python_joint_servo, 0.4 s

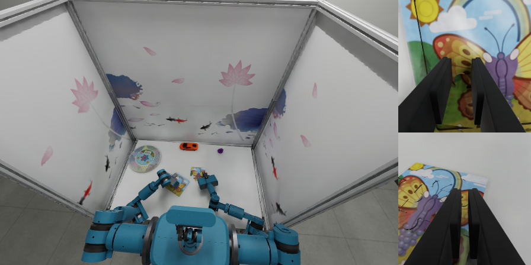R joints 122 -90 14 81 -24 -59 -110, 536 -38 32, 82 29 -50, 34 -94 1, 5. L joints -106 -90 140 -112 -9 107 -20, 455 202 19, 22 -15 -96, -57 -82 -1, 17. Camera -83 -29 1294, 65 4 -76, 8 -100 1
right.servo_j([2.123, -1.576, 0.239, 1.416, -0.421, -1.037, -1.917])
right.gripper.move(0.005)
left.servo_j([-1.858, -1.562, 2.445, -1.961, -0.156, 1.876, -0.341])
left.gripper.move(0.017)

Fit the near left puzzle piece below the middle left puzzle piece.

right.gripper.move(0.004)
left.servo_j([-1.853, -1.561, 2.445, -1.957, -0.155, 1.870, -0.342])
left.gripper.move(0.016)
